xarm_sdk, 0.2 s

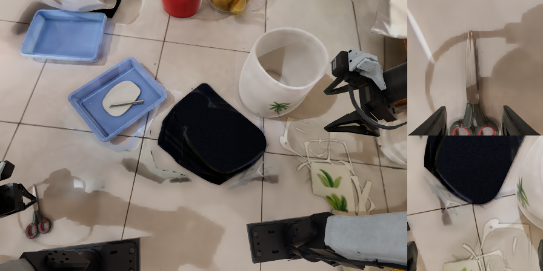R 263 -312 265, 4 46 -89, 91 -38 -15, 98. L 147 449 53, 0 1 -100, 25 -97 -1, 45. Camera 115 -1 621, 30 -9 -95, -11 -99 6
right.set_servo_cartesian([263.2, -312.4, 264.9, -170.2, -26.1, 63.3])
right.set_gripper_position(845)
left.set_servo_cartesian([147.0, 449.0, 53.0, -179.6, 0.0, 14.7])
left.set_gripper_position(389)

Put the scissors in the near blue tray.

right.set_servo_cartesian([263.2, -312.4, 264.9, -170.2, -26.0, 63.3])
right.set_gripper_position(850)
left.set_servo_cartesian([146.0, 448.7, 36.3, -180.1, 0.7, 14.7])
left.set_gripper_position(392)
